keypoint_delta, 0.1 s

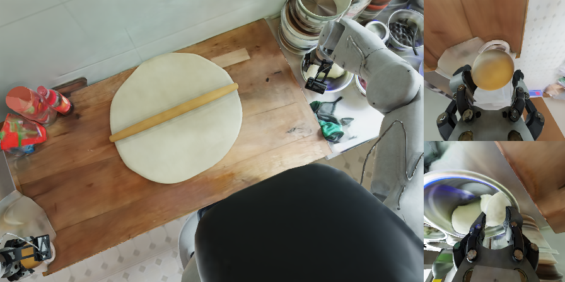R 382 1004 479, 3 100 7, -93 0 36, 37. L -572 940 -180, 0 100 0, 25 0 -97, 81. Camera 1023, 0 98 19, 100 0 0

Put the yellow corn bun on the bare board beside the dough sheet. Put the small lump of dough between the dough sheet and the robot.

R498502498502501495494501498 L500500500499500504501500495
